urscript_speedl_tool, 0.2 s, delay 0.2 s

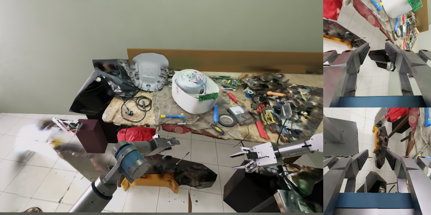R 359 716 369, -41 87 27, 5 -27 96, 47. L 63 659 428, 51 70 50, 76 -64 12, 44. Base. Camera 808, 0 68 73, 100 0 0

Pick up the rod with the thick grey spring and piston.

speedl(in_tool([0.000, 0.000, 0.000, 0.00, 0.00, 0.00]), a=5) # right
rq_move(128) # right
speedl(in_tool([0.000, 0.000, 0.000, 0.00, 0.00, 0.00]), a=5) # left
rq_move(135) # left
set_base([0.046, 0.017, 0.01])
